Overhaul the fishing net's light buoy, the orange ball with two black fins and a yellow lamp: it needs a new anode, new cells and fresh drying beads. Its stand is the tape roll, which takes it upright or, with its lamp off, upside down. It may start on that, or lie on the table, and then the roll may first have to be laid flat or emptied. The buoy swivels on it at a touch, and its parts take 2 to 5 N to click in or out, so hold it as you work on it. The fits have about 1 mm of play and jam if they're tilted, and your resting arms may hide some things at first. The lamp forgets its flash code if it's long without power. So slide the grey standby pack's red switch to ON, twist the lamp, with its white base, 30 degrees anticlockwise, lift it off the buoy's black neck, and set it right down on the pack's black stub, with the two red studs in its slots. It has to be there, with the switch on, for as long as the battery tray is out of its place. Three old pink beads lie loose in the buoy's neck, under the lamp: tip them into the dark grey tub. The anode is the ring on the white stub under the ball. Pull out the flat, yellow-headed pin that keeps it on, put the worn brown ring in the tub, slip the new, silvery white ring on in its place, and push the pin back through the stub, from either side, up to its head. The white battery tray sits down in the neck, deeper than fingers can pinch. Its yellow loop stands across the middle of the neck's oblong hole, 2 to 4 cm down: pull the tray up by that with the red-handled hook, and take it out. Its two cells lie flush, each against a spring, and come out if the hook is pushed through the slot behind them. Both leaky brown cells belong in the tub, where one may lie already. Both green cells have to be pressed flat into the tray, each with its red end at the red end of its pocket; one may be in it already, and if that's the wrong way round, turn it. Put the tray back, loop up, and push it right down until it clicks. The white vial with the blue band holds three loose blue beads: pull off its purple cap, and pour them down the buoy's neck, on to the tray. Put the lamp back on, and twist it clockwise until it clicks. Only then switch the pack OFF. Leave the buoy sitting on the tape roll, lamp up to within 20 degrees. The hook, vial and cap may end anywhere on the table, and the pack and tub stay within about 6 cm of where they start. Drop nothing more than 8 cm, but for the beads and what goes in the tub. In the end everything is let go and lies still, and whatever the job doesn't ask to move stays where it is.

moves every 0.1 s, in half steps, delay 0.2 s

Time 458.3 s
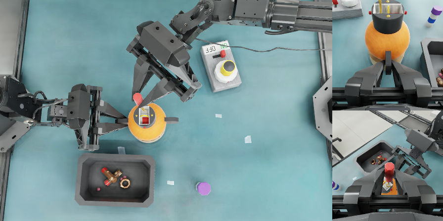C578 R491640286441548435427504568015 L482679283588547498500496400009

R506522495
R506524495499500496490
R506522495
R506524495
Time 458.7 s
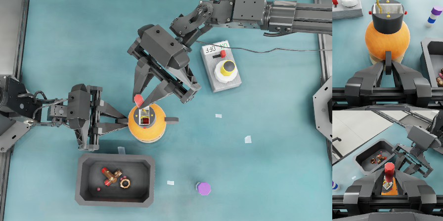C578 R491642286441548435427504568015 L482679283588547498500496400009

R506524495
R506524495
R506524495
R506526495
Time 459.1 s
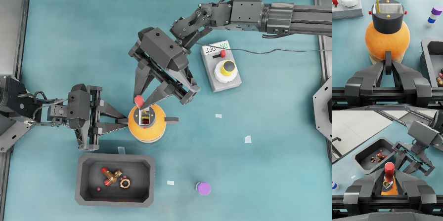C578 R491645286441548435427504569015 L482679283588547498500496400009

R506522495
R507528496
R508532494
R508538494502498492490
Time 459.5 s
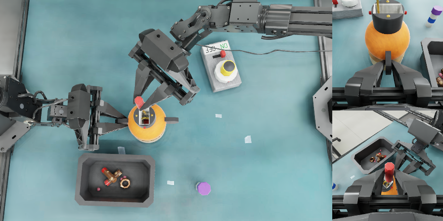C578 R491646286441547435428504569015 L482680283588547498500496400009

R511544493503498490490
R500500500500500500490
R500500500
R502508499
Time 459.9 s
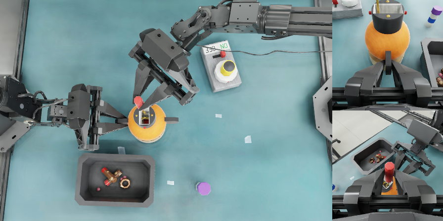C578 R491646286440546435428504569015 L482680283588547498500496400009

R502506499
R503490497
R501470498
R501456498
R499440498
R499424498
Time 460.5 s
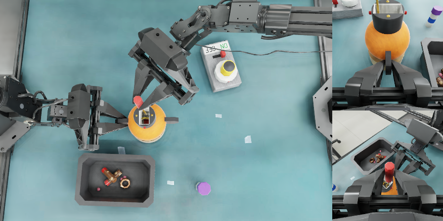C578 R491645286441547435428506570015 L482679283588547498500496400009

R498412499503498505490
R522408488510496501490
R544406478518494497490
R562416466524492495490
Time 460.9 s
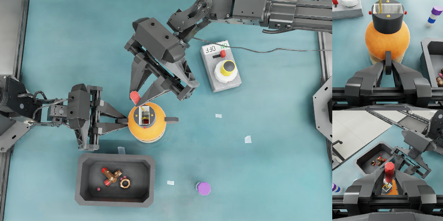C578 R492634287442550436429507570015 L482679283588547498500496400009

R572432455527488493490
R574446453528488491490
R578464454528490490490
R582478455527490487490
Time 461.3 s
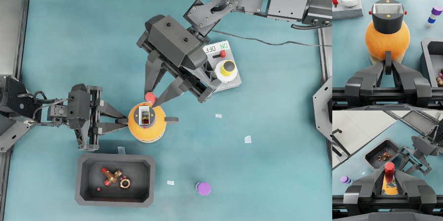C578 R501625282448561441426502567015 L482679283588547498500496400009

R584484456527490487490
R583490458527492485490
R585494458527492485490
R585496460527492487490
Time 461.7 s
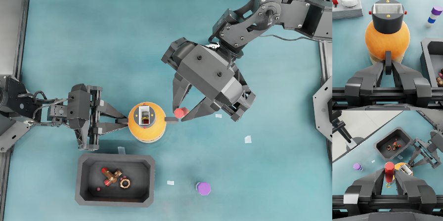C578 R515622275456574449423498564015 L482679283588547498500496400009

R558498473519494491490
R556498473519494491490
R565504471522494488490
R578502463525492486490
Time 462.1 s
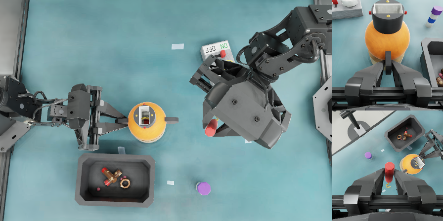C578 R527621269464584459420495560015 L482679283588547498500496400009

R556502473517492491490
R555512477520492489490
R561520476527494487490
R563522471527492487490
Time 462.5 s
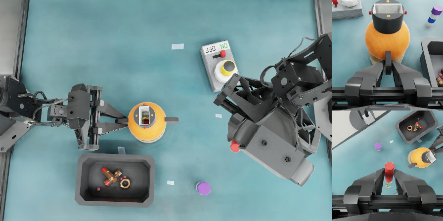C578 R536622265471589466418495557015 L482679283588547498500496400009

R561536470529490486490
R559550478532492484490
R546548484527494487490
R537556486527492487490
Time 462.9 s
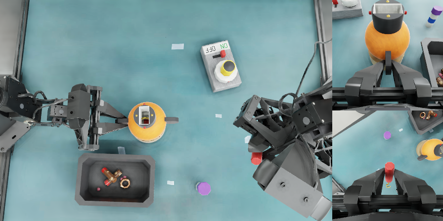C578 R547627259480596480415493552015 L482679283588547498500496400009

R529568492527494487490
R528578491527492485490
R526584491530492484490
R521588492529492486490
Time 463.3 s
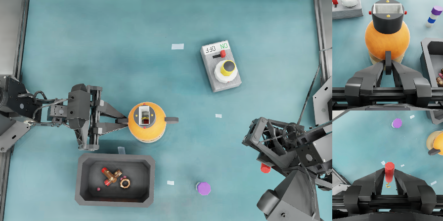C578 R553638257490599495412493547015 L482679283588547498500496400009

R521590494529492486490
R514564496522494490490
R515562498522494490490
R515572498524494488490
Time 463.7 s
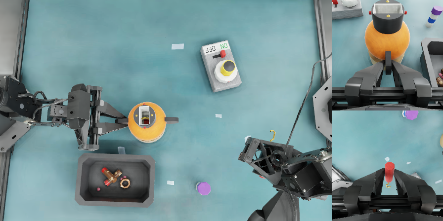C578 R557651255498600508410495542015 L482679283588547498500496400009

R520586496527492485490
R515562498522494490490
R517562499522492490490
R517570499524492490490
